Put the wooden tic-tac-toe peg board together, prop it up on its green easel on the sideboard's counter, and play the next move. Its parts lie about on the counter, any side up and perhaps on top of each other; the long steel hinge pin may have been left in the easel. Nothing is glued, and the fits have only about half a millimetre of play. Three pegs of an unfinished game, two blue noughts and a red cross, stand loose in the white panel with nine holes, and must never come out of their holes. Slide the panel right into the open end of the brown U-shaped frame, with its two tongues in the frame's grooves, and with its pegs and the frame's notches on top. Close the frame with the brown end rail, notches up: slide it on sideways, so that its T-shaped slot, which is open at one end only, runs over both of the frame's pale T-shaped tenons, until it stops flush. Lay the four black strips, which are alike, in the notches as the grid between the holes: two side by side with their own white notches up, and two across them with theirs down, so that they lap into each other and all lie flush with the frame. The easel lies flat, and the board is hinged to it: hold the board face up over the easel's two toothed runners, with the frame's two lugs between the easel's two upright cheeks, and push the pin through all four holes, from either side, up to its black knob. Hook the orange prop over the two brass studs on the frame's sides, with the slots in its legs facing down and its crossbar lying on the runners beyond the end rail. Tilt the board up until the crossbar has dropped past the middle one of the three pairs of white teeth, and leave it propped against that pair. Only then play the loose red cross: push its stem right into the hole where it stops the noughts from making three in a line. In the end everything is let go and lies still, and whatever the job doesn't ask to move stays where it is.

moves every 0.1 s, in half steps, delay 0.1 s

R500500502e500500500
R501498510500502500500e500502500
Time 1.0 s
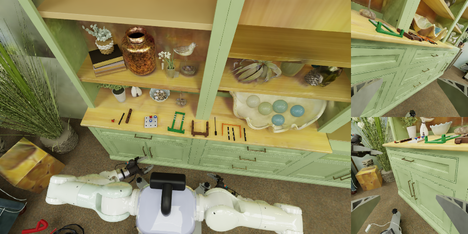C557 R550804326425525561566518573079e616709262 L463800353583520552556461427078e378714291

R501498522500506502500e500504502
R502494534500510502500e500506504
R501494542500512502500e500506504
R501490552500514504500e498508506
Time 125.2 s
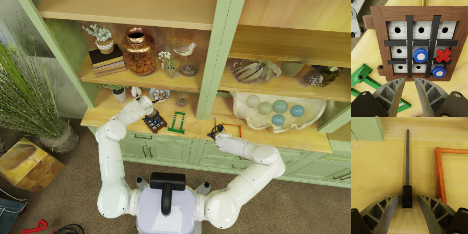C557 R579802408504579562600500494014e602687314 L474792429527594521437500578012e430687346

R500500500500500500487
R498500500500500500488
R498500500500500500488
R498500500500500500488
R500488500
R500476500
R502472502
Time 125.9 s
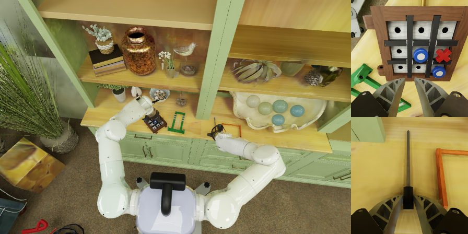C557 R578799408504579562600500494013e603686313 L474792429527594521437500578012e430687346

R502472500
R502472498
R502474500
R504486500
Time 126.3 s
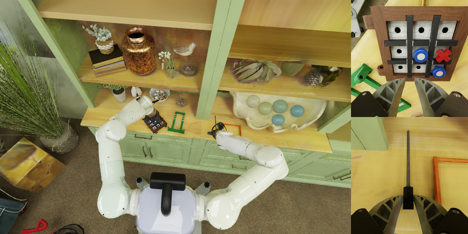C557 R578794408504579562600500494013e604684311 L474792429527594521437500578012e430687346

R504496500
hold
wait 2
R497500478500494500490
R489500457500486500490
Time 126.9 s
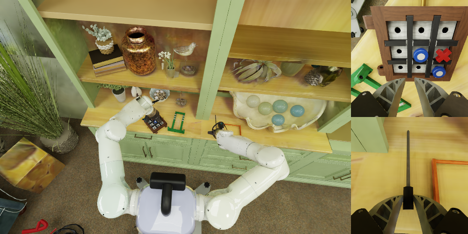C557 R578793407503578562600500496014e605683308 L474792429527594521437500578012e430687346

R482502429500478502490
R475500411500472502490
R477502413500474502490
R478500427500478502490
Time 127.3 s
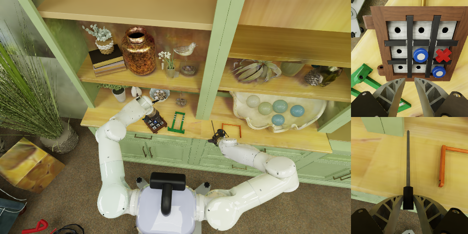C557 R574794391491578562599500514014e611683297 L474792429527594521437500578012e430687346

R483500445500482500490
R485498457500486500490
R484498461500480502490
R479498457500474502490
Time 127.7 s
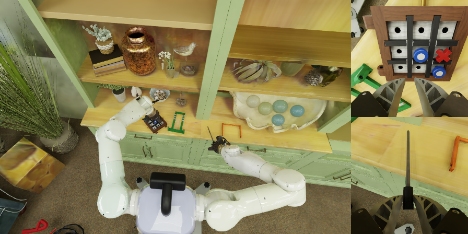C557 R570794381482578560596500528014e615686286 L474792429527594521437500578012e430687346

R486500471500476502490
R487500485502480502490
R492498492502476500490
R488500493500472500490
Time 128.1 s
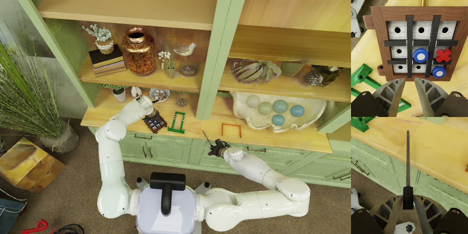C557 R566794376471578555589502545014e617687280 L474792429527594521437500578012e430687346

R494500498502474498490
R494500498502478498490
R492502496500476500490
R490502497500472500490
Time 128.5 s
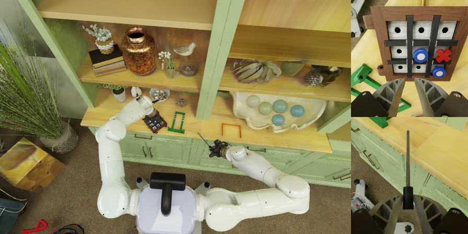C557 R563794375461577549579501561014e616685283 L474792429527594521437500578012e430687346

R492500500502474498490
R492500500502476498490
R490500503500474500490
R490502505500472500490
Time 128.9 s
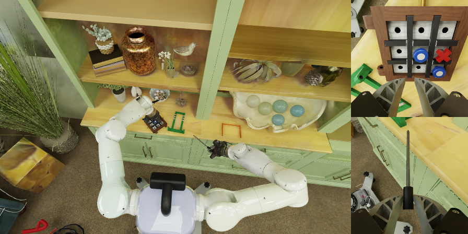C557 R560794374452577541566501575014e614682289 L474792429527594521437500578012e430687346

R493502510502474500490
R493502514502476498490
R496500530502476498490
R495500542500474500490
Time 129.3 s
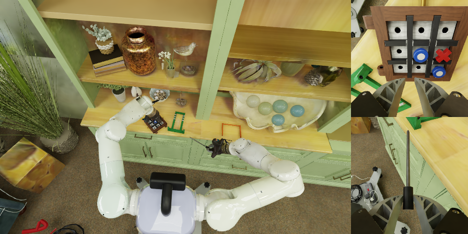C557 R558794377445577532551501586014e610681299 L474792429527594521437500578012e430687346

R499502548500478500490
R499502548502482498490
R498502564502478498490
R495500582502472500490
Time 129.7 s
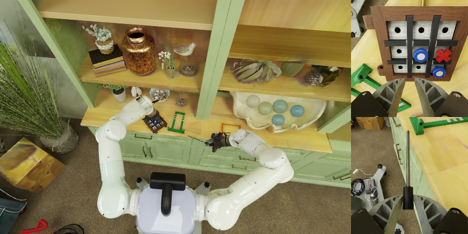C557 R557794386440577522536501593014e602683312 L474792429527594521437500578012e430687346

R497500584502474500490
R500504574502478498490
R501512550502486498490
R502520530502492500490
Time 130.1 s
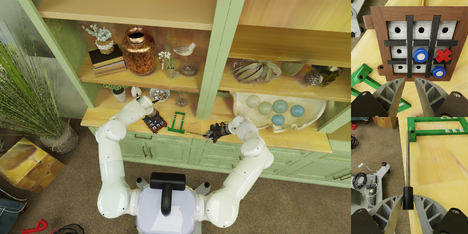C557 R557794400437577513521500598014e592692325 L474792429527594521437500578012e430687346

R503516510
R500506506
R498498504
hold
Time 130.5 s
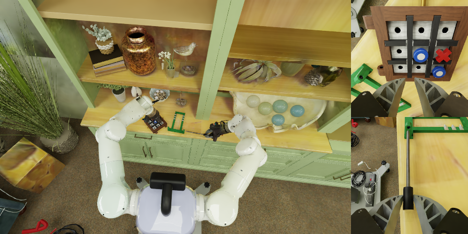C557 R557796402437577512520501598014e589696328 L474792429527594521437500578012e429686346

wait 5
R496500500 L496498496502490500509
R492498502 L492498494502478500509
R490498503 L491496490502470498505
R490498503 L491496490504466498500
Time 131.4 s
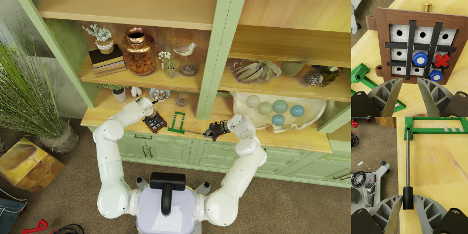C557 R556796402437576512519500598014e589696328 L472792429523594526427499568021e426685345

R490500503 L493496488504472498500
R490500503 L495496490502478498500
R494500500 L494496492504476500500
L492496492504472500500
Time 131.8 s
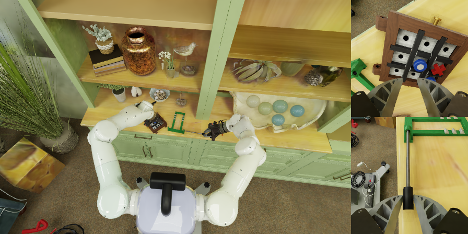C557 R554796402437576512519500598014e589696328 L470791427518593533415497552021e421685343

L493496490502474498500
L494496492502478498500
L494496492504476500500
L494498492504472500500
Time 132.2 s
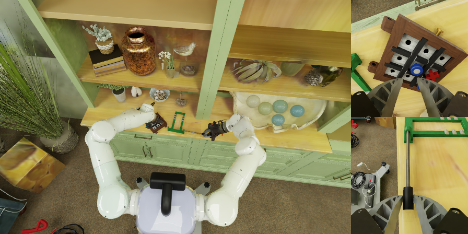C557 R554796402437576512519500598014e589695328 L468791425511592538406497535021e419684342

L495498490502474500500
L494498492502478500500
L494498492504476500500
L491498490504474500500
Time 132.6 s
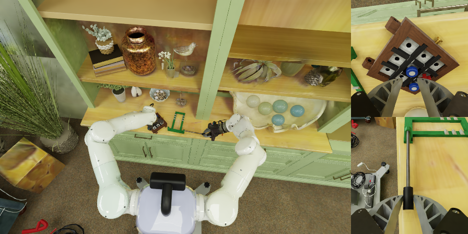C557 R554796402437576512519500598014e589695328 L466790424504591542401496517021e418684342

L493500488502476500500
L493500490502476500500
L495500490502476500500
L497500490502478500500
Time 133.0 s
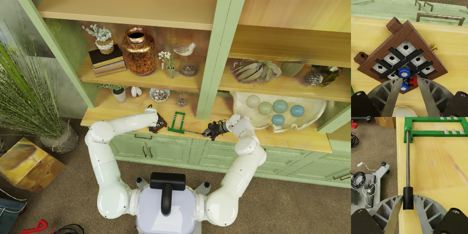C557 R554796402437576512519500598014e589695328 L463790423496590544400496498021e419685342

L495500490502476500500
L495500488502472500500
L497500490502476498500
L499500490502480498500
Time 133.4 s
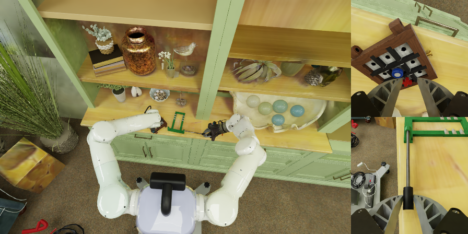C557 R554796402437576512519500598014e589695328 L462790421488589544402497479021e420686343

L493500490504476500500
L495500488504472500500
L497500488502476500500
L498500492502480500500
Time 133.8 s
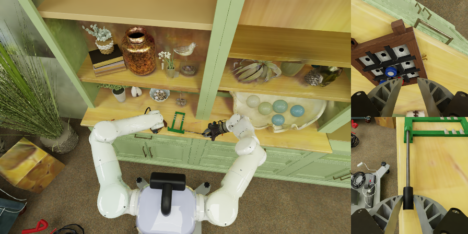C557 R554796402437576512519500598014e589695328 L460789419480588543408498461021e422687344

L492498492502472500500
L489500491502466500500
L494500492504470500500
L496500492504474500500
